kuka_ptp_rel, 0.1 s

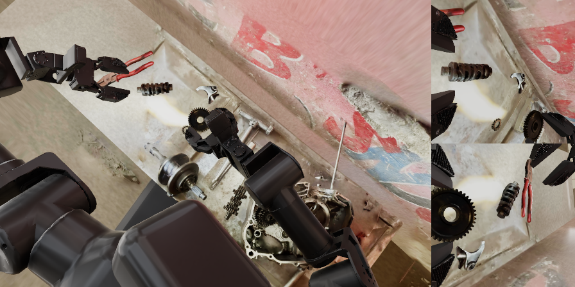R joints -37 -18 70 -106 -39 48 -2, 333 197 95, 21 74 -64, 95 -31 -3, 72. L joints 44 103 -30 -85 69 -47 -25, 302 446 102, 48 -57 -66, -77 -64 -1, 54. Camera 179 36 1007, 13 9 -99, 56 -83 0

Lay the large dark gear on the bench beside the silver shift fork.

R: PTP_REL {A1 0.09, A2 2.69, A3 1.49, A4 4.94, A5 2.32, A6 -3.52, A7 0.75}
R: GRIP(29.9)
L: GRIP(54.4)
